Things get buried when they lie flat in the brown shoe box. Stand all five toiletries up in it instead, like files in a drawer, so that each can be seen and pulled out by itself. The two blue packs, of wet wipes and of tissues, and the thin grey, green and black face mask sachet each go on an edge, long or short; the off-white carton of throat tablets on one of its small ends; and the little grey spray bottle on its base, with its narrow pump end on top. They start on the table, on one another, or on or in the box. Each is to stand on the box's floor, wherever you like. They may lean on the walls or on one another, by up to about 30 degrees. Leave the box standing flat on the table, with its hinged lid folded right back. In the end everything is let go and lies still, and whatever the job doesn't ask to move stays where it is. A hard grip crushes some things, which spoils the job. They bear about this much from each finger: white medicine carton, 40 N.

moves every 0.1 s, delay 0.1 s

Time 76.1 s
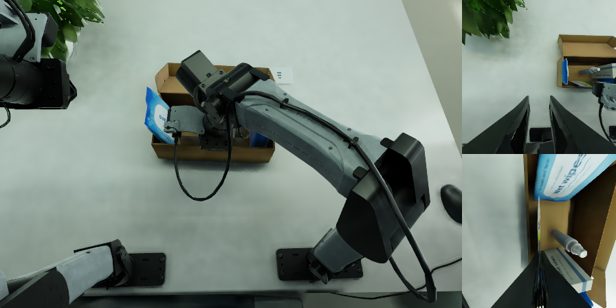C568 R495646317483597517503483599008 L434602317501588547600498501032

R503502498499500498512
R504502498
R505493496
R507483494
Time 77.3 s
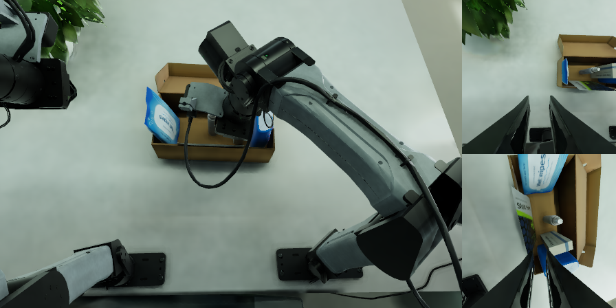C568 R507629318482596523524482595021 L434602317501588547600498501032

R541481493499521503500
R533486492498517503500
R536483491499519504500
R537482491499521504500
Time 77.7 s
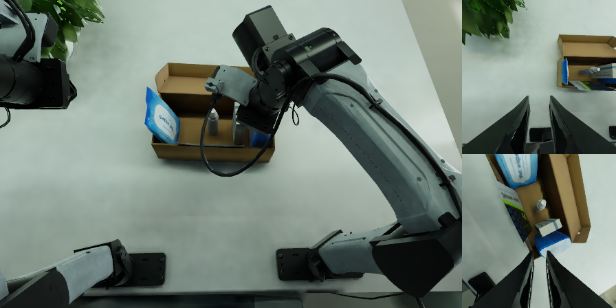C568 R517623319483595526541482590021 L434602317501588547600498501032

R541479492499524505500
R541478492500525506500
R539476492501526507500
R537475492501526507500
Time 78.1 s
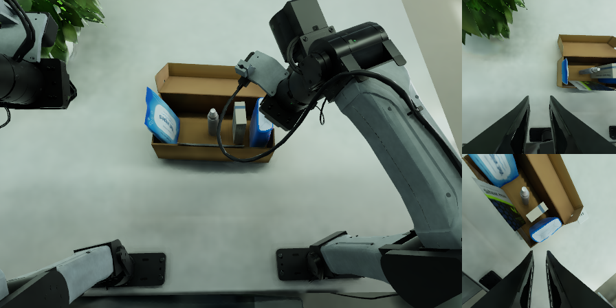C568 R530618320486594530562485577021 L434602317501588547600498501032

R536474492501526507500
R536474492501526507500
R539474491501526507500
R541472491501526507500
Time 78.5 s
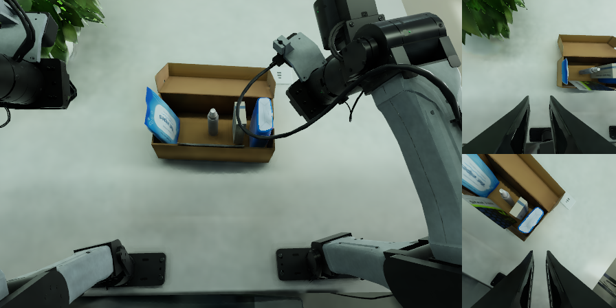C568 R541611322489593535581488557021 L434602317501588547600498501032

R528479490501518505500
R513488489500510503500
R502497489498504502500
R500498490
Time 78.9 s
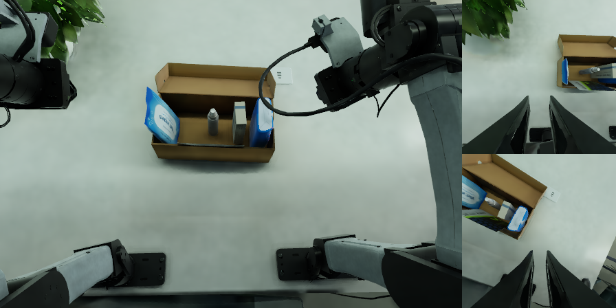C568 R549606322491592538589490544021 L434602317501588547600498501032

R500498492
R500497493
R500497494
R500497495
